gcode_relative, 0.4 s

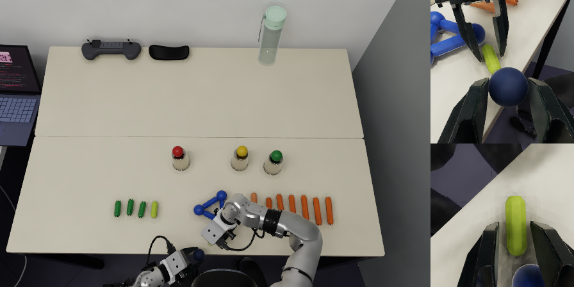R 195 2 19, -36 34 -87, 70 71 -1, 27. L 140 57 51, 43 -81 -41, -89 -46 -1, 33. Camera 39 2 1020, 42 -1 -91, -4 -100 -1

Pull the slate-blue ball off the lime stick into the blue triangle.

T1 G91 G1 X2.3 Y-25.0 Z38.2 A4.1 B3.1 C-5.5 S27.6
T2 G91 G1 X70.4 Y-15.1 Z26.9 A0.7 B0.3 C0.4 S0.0
